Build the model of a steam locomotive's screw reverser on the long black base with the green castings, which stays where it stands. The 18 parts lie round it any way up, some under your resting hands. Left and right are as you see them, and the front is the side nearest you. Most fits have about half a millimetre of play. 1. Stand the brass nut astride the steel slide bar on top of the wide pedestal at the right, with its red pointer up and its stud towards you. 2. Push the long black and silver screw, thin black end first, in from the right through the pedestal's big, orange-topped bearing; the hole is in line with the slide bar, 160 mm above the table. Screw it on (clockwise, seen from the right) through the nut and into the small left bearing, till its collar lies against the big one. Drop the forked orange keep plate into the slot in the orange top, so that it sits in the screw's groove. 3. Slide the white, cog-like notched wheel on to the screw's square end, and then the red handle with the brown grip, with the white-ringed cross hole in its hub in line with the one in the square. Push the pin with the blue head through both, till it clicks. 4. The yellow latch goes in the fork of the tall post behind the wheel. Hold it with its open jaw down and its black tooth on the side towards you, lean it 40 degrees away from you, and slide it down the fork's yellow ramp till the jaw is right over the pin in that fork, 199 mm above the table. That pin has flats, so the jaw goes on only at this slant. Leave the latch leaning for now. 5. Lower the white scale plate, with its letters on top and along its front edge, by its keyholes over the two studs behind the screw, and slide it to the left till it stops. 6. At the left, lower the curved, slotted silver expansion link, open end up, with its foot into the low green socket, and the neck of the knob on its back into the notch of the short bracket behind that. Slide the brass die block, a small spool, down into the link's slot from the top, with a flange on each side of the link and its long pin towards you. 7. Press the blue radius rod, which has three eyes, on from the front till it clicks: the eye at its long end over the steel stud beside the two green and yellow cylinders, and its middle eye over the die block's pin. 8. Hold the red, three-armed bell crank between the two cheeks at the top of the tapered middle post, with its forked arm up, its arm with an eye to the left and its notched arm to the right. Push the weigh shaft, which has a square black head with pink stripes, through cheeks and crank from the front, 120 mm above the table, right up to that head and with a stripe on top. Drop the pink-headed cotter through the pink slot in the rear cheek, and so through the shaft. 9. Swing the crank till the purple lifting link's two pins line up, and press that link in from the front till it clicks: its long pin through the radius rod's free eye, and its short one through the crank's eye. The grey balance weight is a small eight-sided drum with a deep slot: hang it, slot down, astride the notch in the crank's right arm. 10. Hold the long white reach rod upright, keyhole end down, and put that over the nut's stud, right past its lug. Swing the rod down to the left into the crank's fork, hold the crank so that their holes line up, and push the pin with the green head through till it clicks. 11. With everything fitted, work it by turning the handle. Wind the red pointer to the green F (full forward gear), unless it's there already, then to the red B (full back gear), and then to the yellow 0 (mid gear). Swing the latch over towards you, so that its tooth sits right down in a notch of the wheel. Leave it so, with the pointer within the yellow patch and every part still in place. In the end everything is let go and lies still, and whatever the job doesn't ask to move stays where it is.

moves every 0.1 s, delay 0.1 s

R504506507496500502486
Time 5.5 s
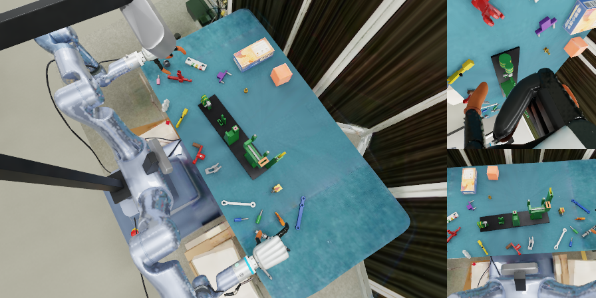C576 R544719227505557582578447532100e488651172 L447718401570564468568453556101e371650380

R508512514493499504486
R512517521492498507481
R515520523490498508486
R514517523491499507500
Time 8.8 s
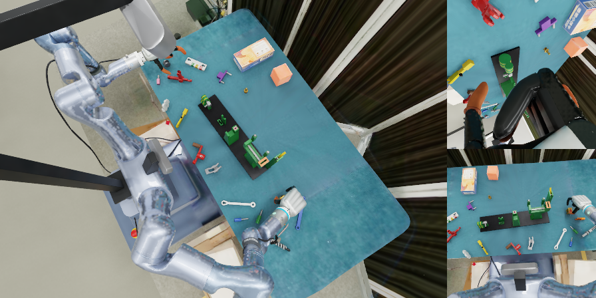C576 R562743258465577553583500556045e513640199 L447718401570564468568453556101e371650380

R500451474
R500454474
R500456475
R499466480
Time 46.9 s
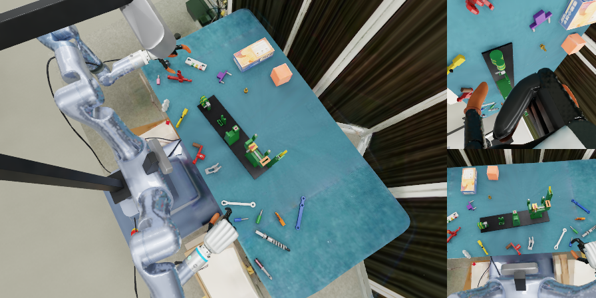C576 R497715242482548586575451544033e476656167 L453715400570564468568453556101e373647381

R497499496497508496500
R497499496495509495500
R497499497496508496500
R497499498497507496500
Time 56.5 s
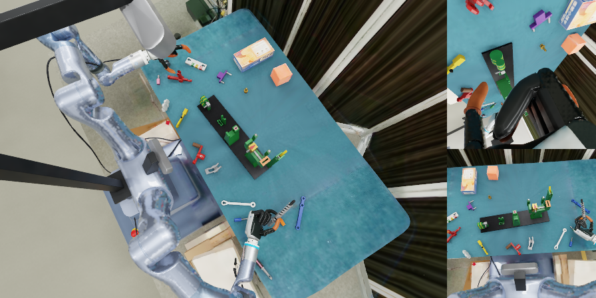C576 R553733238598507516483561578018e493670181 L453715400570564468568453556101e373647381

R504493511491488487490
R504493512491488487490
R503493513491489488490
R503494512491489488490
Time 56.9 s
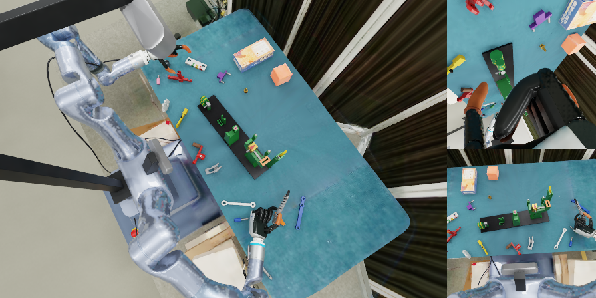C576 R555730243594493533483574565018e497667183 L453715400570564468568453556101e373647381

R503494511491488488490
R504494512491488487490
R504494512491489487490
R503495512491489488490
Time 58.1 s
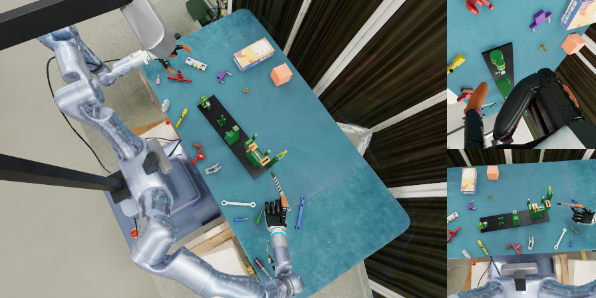C576 R558725259554475580508596525018e509652193 L453715400570564468568453556101e373647381

R503498511492491489490
R501500506495494494490
R499500505497497497490
R497500506
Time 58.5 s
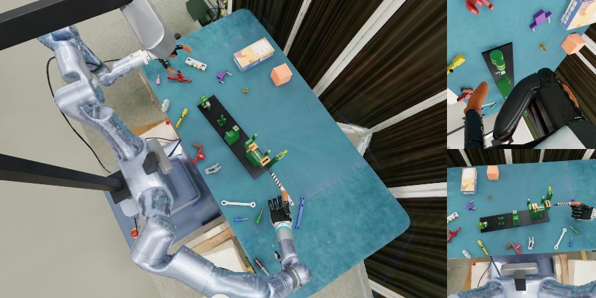C576 R559725263542477588518597517018e511647195 L453715400570564468568453556101e373647381

R496500506499499499490
R497499506499499498490
R498499507
R498499506499499499490
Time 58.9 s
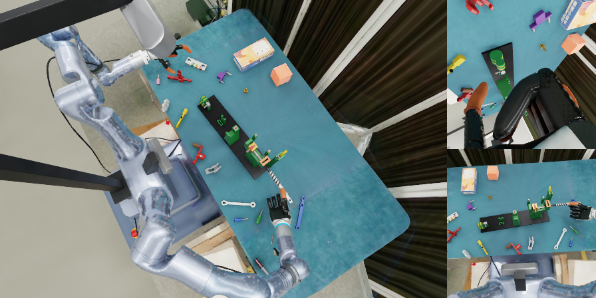C576 R557725265540478589520597516018e512645196 L453715400570564468568453556101e373647381

R499499503
hold
hold
hold
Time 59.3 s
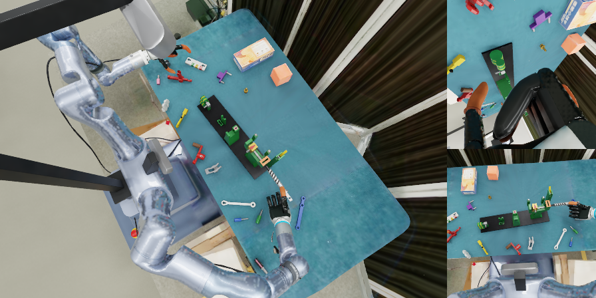C576 R557725266539478589520597515018e512644196 L453715400570564468568453556101e373647381

R501500502500498500490
R503500504500497501490
R502500506500496501490
R501500506500496501490
R500500505
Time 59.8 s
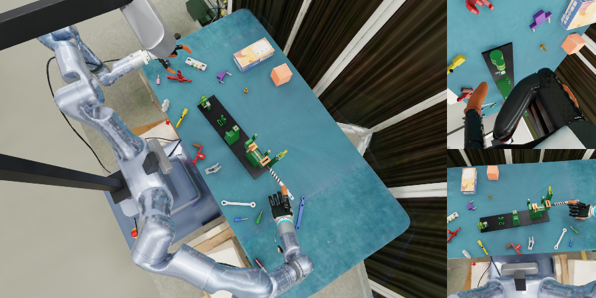C576 R558724268536478591519597516018e513646199 L453715400570564468568453556101e373647381

R498500504
R497500502
R497500502
R498500502
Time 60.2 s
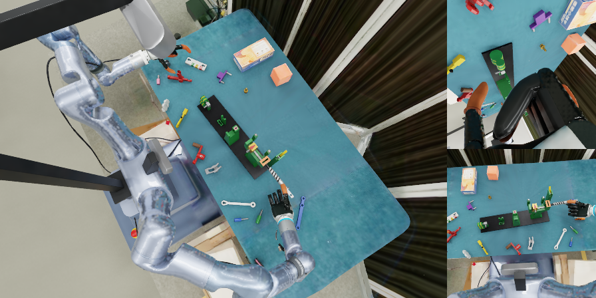C576 R558725269535478591518597516018e514647200 L453715400570564468568453556101e373647381

R498500503
R497500504
R496499506
R498499504
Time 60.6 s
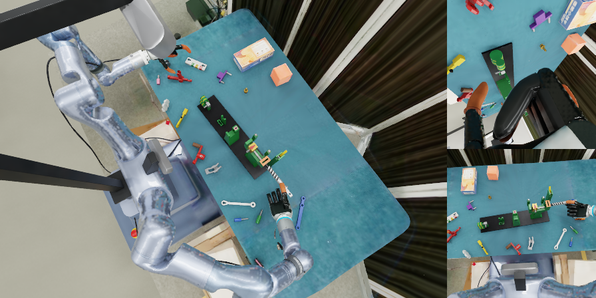C576 R556725270535479591518597516018e514646200 L453715400570564468568453556101e373647381

R498499504
R497500505
R495499507
R497499504
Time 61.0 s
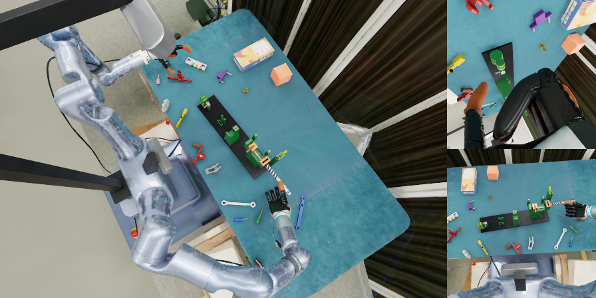C576 R555725272535479591518597516018e514645200 L453715400570564468568453556101e373647381

R498499504
R497499506
R495499507
R495498507
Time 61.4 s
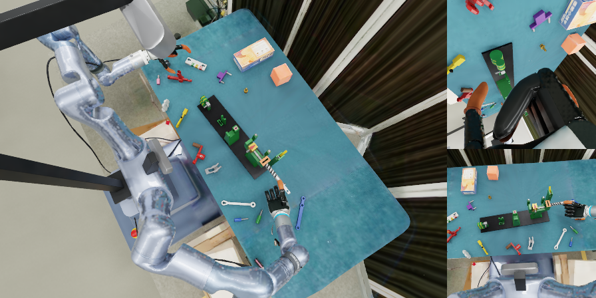C576 R555725273536479591519597515018e513644199 L453715400570564468568453556101e373647381

R500500500500500500490
hold
hold
hold
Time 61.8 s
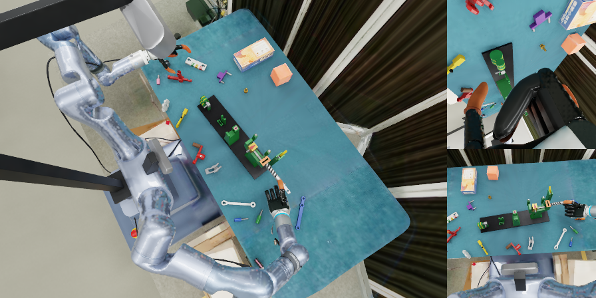C576 R555725273536479591519597514018e513644199 L453715400570564468568453556101e373647381

R498499501501499501490
R497498501502499502490
R497498502
R497500502
R498500502
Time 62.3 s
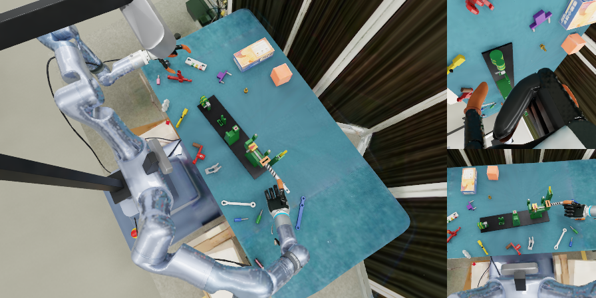C576 R554724274535478591518597516018e514644199 L453715400570564468568453556101e373647381

R498500503
R497500503
R497500504
R496499505
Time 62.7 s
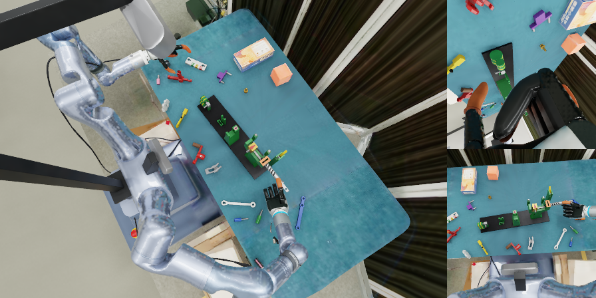C576 R553725275535478591517597516018e513644199 L453715400570564468568453556101e373647381

R495499506
R496500505
R496500505
R496499506
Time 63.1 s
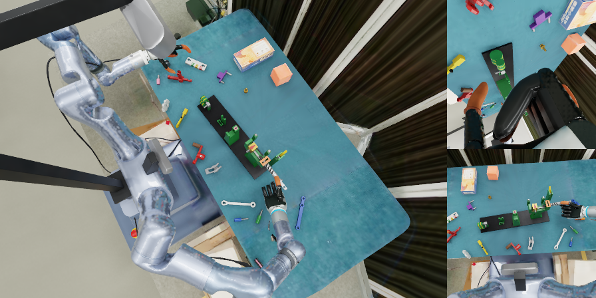C576 R552725277536478591517597516018e513643199 L453715400570564468568453556101e373647381

R495499506
R497500504
R497500504
R496500505
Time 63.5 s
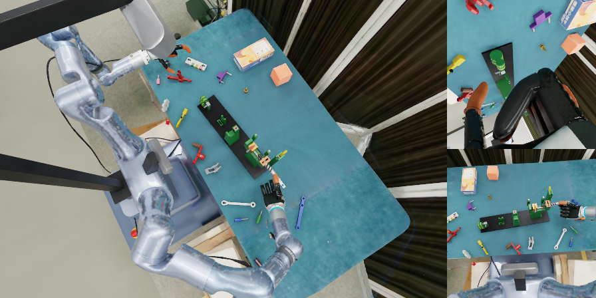C576 R550725279536478591517597516018e513643199 L453715400570564468568453556101e373647381

R495500506
R497499503
R497499504
R496500505
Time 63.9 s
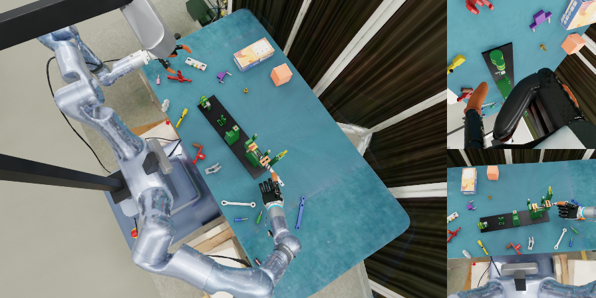C576 R549725281536478591517597516018e513642199 L453715400570564468568453556101e373647381

R495500506
R497500504
R497500504
R496500505
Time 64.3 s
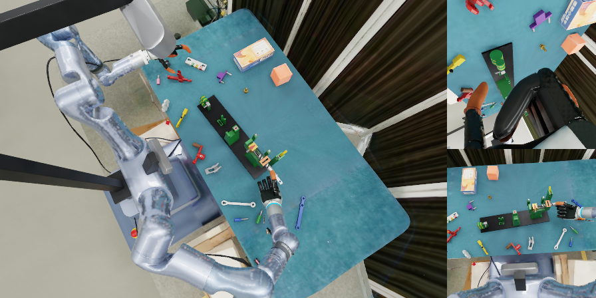C576 R548725282536478591517597516018e514642200 L453715400570564468568453556101e373647381

R495500506
R500500500
R500500500
hold
